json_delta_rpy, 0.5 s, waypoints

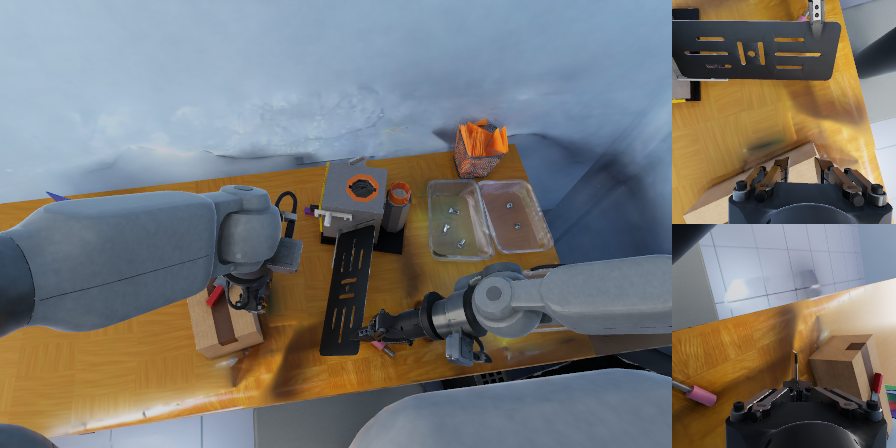R 283 -22 131, 8 71 -70, 19 68 71, 2. L 347 128 224, 0 1 -100, -97 26 0, 30. Camera 103 34 990, 44 -6 -90, -13 -99 0

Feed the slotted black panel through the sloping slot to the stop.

{"right": {"position": {"x": 10.9, "y": -5.2, "z": -2.1}, "rotation": {"roll": 0.0, "pitch": 0.5, "yaw": 0.1}, "grip": 0.00}, "left": {"rotation": {"roll": -0.1, "pitch": 0.0, "yaw": 0.0}, "grip": 0.33}}
